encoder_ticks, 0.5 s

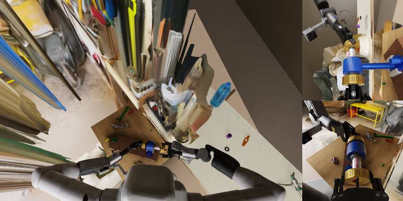R joints 51 77 -91 -121 48 -2 22, 288 -56 97, 18 85 -49, 98 -21 -1, 58. L joints -45 68 110 -107 41 7 47, 318 87 99, 58 -81 -1, -1 0 -100, 24. Camera 37 12 1202, 47 2 -88, 5 -100 1
2626,2921,1011,669,2593,2031,2296,58,1538,2820,3300,829,2519,2127,2587,24

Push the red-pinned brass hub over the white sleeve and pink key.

2627,2911,1012,666,2594,2040,2288,17,1538,2820,3300,829,2519,2127,2587,0
